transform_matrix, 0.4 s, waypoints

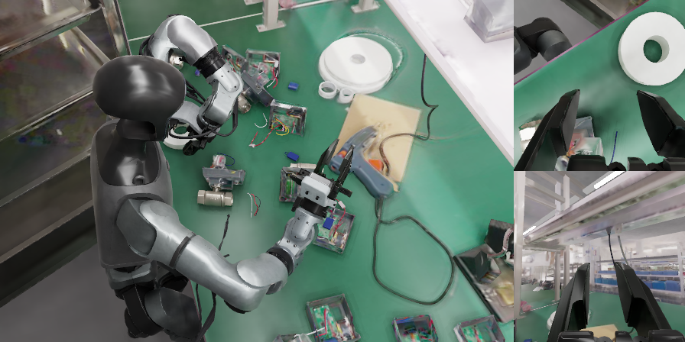R 375 -81 264, 60 54 59, 69 -73 -4, 23. L 120 160 83, -37 32 -87, 54 84 8, 56. Camera 74 -572 972, 15 56 -82, 96 -27 0
right matrix: -0.407 0.687 0.602 0.375 -0.428 -0.725 0.539 -0.081 0.807 -0.039 0.589 0.264; gripper: 0.023
left matrix: -0.760 0.536 -0.368 0.120 0.440 0.841 0.316 0.160 0.479 0.079 -0.874 0.083; gripper: 0.056

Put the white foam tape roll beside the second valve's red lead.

right matrix: -0.406 0.687 0.603 0.375 -0.428 -0.726 0.538 -0.081 0.807 -0.040 0.589 0.264
left matrix: -0.762 0.467 -0.449 0.111 0.401 0.884 0.240 0.223 0.509 0.003 -0.861 0.056
